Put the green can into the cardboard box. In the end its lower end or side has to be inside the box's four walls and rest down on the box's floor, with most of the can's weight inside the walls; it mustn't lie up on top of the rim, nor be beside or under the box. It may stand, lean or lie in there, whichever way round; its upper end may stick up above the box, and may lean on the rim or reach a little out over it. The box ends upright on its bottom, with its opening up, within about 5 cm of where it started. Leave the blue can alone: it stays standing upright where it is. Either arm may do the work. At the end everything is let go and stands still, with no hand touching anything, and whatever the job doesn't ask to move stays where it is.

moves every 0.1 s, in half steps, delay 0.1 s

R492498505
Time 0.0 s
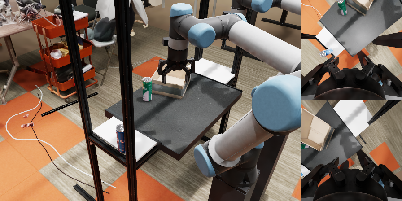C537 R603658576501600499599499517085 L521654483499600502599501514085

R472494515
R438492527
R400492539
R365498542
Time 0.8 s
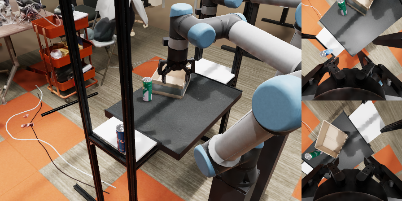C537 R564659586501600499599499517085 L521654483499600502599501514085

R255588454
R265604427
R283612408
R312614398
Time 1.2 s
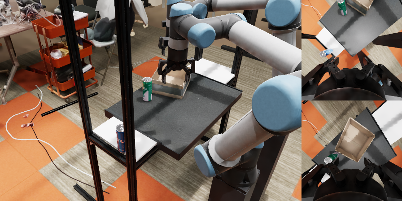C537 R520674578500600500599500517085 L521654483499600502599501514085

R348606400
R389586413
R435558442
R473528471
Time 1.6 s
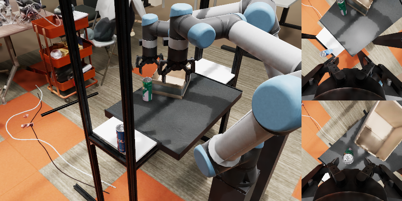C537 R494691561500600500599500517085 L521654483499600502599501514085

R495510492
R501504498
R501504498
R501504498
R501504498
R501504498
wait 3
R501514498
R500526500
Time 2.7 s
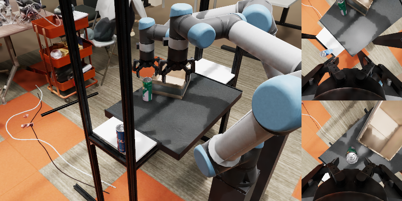C537 R492694559500600500599500517085 L521654483499600502599501514085

R500534500
R499530502
R500530500
R500532500
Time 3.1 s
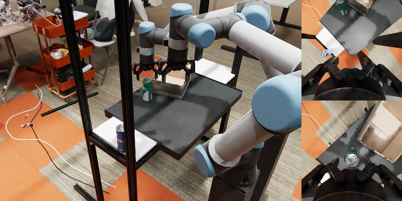C537 R492699559500600500599500517085 L521654483499600502599501514085

R502534501
R502524501
R502520501
R499518502
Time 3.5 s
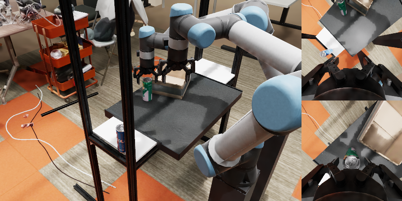C537 R492704559500600500599500517085 L521654483499600502599501514085

R499512502
R499500502
R502496501500500500460
R502496501500500500460
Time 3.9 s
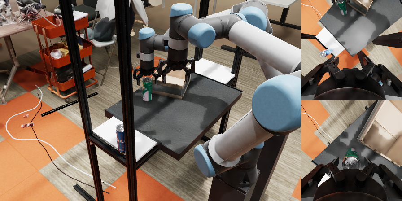C537 R492706559501600500599499517084 L521654483499600502599501514085

R499496502499500502460
R499494502501500503460
R499494502502500501460
R501496503502500501460
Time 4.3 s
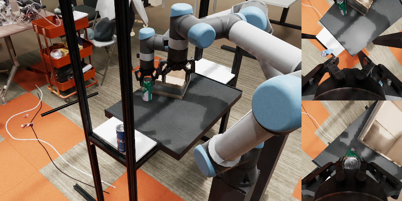C537 R492706559500600500599500517050 L521654483499600502599501514085

R501496503500500500460
R499496502500500500460
R499496502
hold
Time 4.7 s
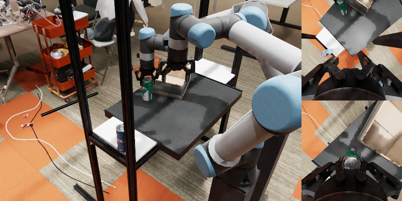C537 R492706559500600500599500517050 L521654483499600502599501514085

hold
hold
R500482500
R500464500
R500434500
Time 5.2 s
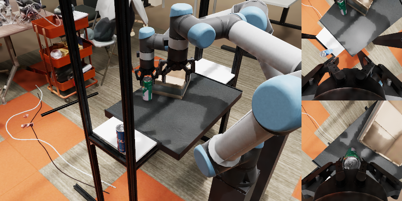C537 R492704559501600500599499517050 L521654483499600502599501514085

R500416500
R501398503
R504392505
R517392518
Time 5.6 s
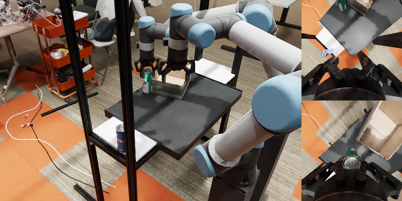C537 R492692559501600500599499517050 L521654483499600502599501514085

R528398530
R522436526
R510470511
R500494500
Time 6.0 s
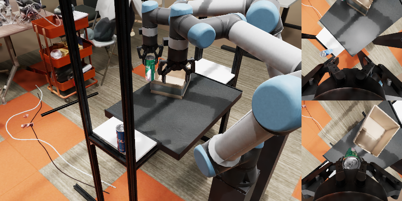C537 R496675563501600500599499517050 L521654483499600502599501514085

R500494500
R499496502
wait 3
R536498544
R618502631
R699510694
R651508640
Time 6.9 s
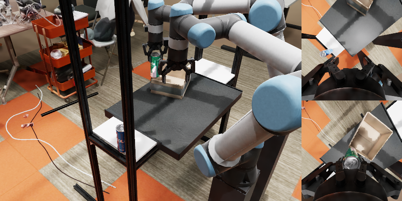C537 R508675576501600500599499517050 L521654483499600502599501514085

R608508584
R540504530
R531504522
hold
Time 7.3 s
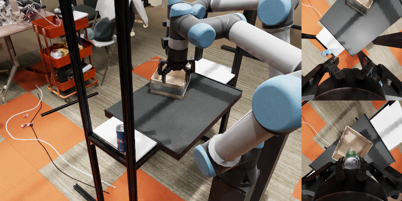C537 R527676593500600500599500517050 L521654483499600502599501514085

R501504498
R501504498
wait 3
R500514500
R500526500
R500534500
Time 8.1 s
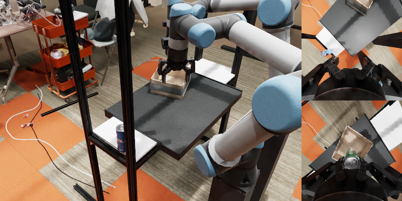C537 R527677592500600500599500517050 L521654483499600502599501514085

R500536500
R500538500
R501538498
R501538498
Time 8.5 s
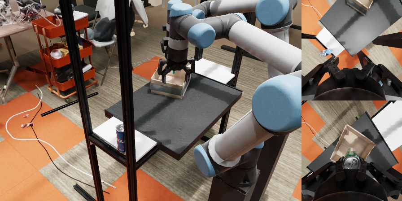C537 R527683593500600500599500517050 L521654483499600502599501514085

R501536498
R500536500
R500538500
R501538498
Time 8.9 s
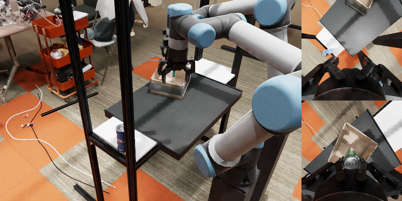C537 R527689593500600500599500517050 L521654483499600502599501514085

R501538498
R501538498
R501538498
R501538498
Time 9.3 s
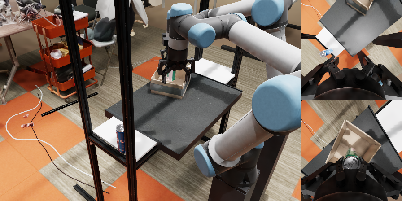C537 R527695593500600500599500517050 L521654483499600502599501514085

R501536498
R501538498
R501538498
R501530498
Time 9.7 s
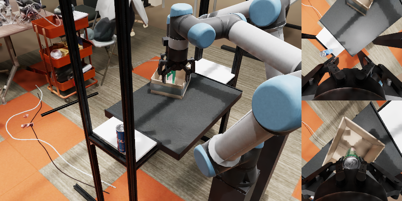C537 R527701593500600500599500517050 L521654483499600502599501514085

R501522498
R501518498
R501514498500500500536
R501510498500500500536
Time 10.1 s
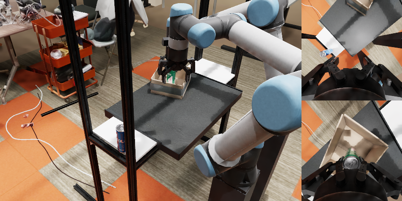C537 R527704593500600500599500517050 L521654483499600502599501514085

R501504498498500499536
R501504498498500499527
R501504498498500499515
R500504500
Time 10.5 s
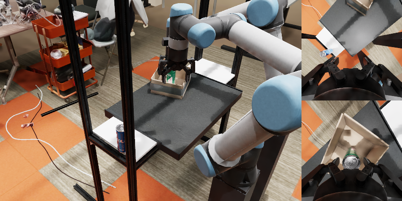C537 R527704592500600500599500517084 L521654483499600502599501514085

hold
hold
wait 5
R500466500
R500434500
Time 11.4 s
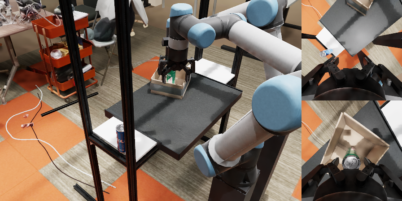C537 R527704592501600500599500517085 L521654483499600502599501514085

R500394500
R500380500
R500414500
R500460500
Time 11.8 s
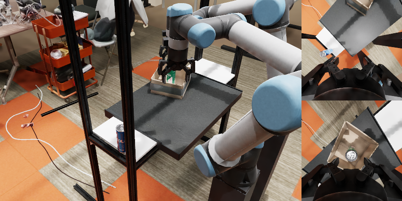C537 R527688592501600499599499517085 L521654483499600502599501514085

R500494500
R500494500
R500496500
hold
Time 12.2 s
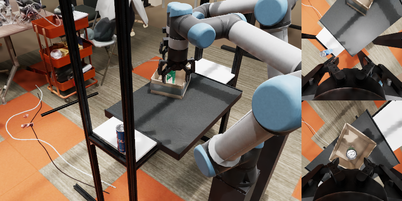C537 R527685592501600500599499517085 L521654483499600502599501514085

hold
hold
hold
hold
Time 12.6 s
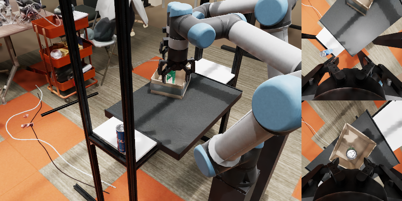C537 R527685592500600500599500517085 L521654483499600502599501514085

hold
hold
hold
hold
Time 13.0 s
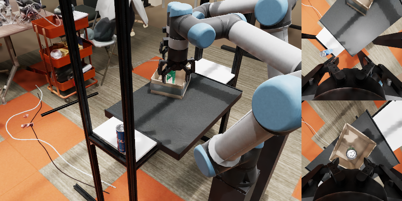C537 R527685592500600500599500517085 L521654483499600502599501514085

hold
hold
hold
hold
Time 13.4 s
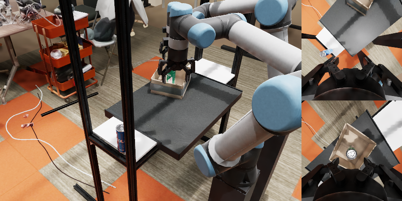C537 R527685592500600500599500517085 L521654483499600502599501514085

done
